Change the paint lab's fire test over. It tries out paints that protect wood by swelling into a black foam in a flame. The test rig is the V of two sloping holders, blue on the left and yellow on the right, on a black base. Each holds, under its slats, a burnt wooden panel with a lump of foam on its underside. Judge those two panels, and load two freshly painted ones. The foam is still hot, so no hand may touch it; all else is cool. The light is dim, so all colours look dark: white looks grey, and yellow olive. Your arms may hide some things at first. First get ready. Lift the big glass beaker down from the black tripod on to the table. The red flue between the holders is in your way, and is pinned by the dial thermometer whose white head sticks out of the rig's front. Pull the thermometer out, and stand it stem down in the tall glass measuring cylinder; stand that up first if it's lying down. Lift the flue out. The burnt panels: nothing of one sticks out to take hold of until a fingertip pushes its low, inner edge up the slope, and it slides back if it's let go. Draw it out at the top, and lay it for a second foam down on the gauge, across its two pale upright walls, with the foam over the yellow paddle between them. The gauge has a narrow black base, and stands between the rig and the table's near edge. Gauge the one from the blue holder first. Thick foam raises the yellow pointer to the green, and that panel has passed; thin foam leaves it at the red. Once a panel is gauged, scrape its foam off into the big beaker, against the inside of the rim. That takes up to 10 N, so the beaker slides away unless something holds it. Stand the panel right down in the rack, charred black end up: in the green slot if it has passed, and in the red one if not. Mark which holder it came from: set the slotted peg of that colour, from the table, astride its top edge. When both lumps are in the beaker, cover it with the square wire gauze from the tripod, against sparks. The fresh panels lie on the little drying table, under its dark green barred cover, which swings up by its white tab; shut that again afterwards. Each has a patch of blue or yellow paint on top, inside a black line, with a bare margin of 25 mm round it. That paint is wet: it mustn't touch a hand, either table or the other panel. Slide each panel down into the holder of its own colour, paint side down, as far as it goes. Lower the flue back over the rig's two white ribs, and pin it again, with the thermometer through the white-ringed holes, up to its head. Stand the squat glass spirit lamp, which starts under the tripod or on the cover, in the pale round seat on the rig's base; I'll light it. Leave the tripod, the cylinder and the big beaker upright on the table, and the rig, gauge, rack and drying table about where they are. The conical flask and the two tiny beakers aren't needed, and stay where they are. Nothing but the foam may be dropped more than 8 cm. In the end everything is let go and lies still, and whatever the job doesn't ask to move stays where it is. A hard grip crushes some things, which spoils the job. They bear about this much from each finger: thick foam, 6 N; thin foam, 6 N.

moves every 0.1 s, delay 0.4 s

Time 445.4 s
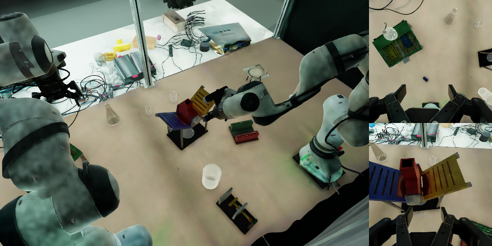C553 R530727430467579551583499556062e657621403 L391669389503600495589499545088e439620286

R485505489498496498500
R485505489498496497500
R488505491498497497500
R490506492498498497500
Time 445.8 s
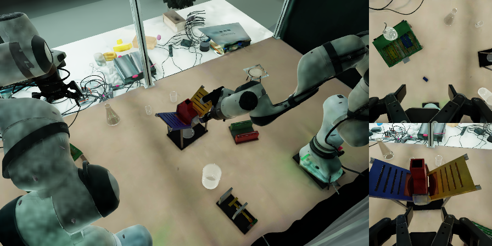C553 R526726428464580548580500561062e656621403 L391669389503600495589499545088e439620286

R492506493498499497500
R493506494498500497500
R493506494498500497500
R493506494499500497500
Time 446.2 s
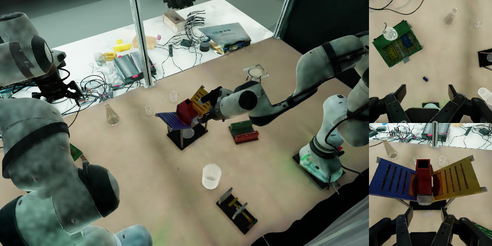C553 R524726426462580546578501563062e655621403 L391669389503600495589499545088e439620286

R494506495
R496505497
R499502499
hold
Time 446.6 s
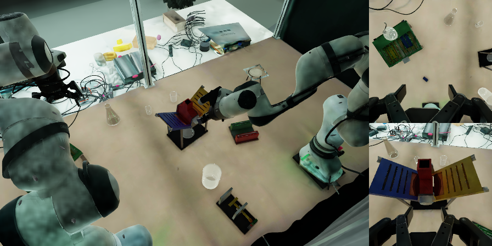C553 R523726426462581545577501563062e654622403 L391669389503600495589499545088e439620286

R503498502
R503498502
R503498501
R503498500
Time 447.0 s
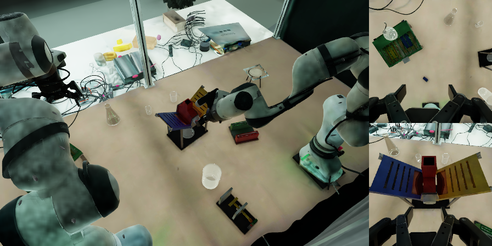C553 R521728424463582544577500564062e651622402 L391669389503600495589499545088e439620286

R503498500
R502498500
R502498500
R502498500
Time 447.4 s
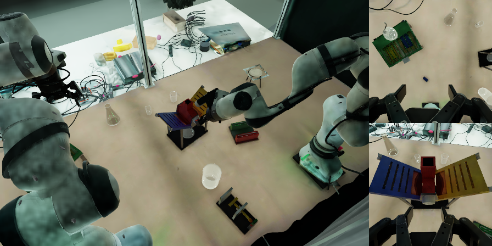C553 R522728425464582545577499563062e651622402 L391669389503600495589499545088e439620286

R498507504
R494516509
R494516509
R491522512
R488524513
R485524513
R484519511499498503500
R484517511500498503500
R484515510500498503500
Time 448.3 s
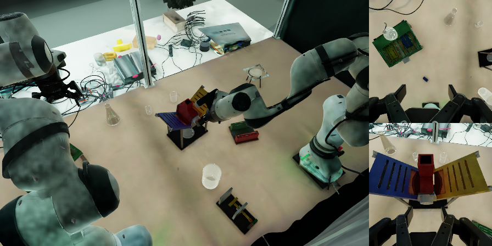C553 R522730426466582545578498563062e650623402 L391669389503600495589499545088e439620286

R485514510501499503500
R485514510501499503500
R485514510501499503500
R485514510500499503500
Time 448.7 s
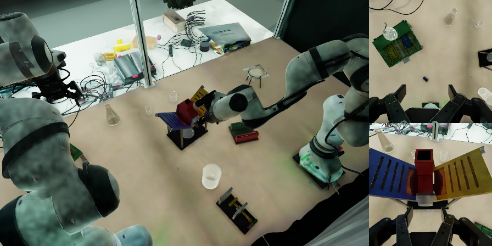C553 R521735428466583544578498563062e646624402 L391669389503600495589499545088e439620286

R486513509500499503500
R487510508500499503500
R488508507500499503500
R489506506500499503500
